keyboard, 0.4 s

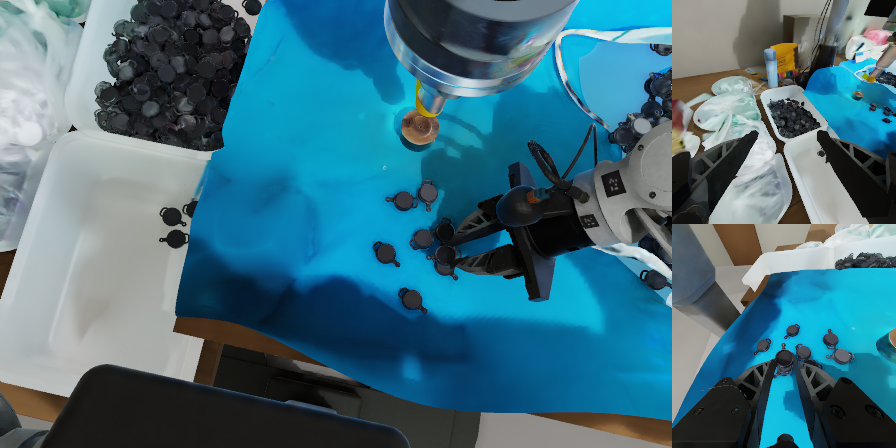R 133 696 129, -69 71 -13, -3 16 99, 24. L -399 523 231, 47 59 66, 82 -2 -57, 82. Camera 740, 0 97 23, 100 0 0

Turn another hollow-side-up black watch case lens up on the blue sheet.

R> a4 f2 s15 i10 q5 j3 x2
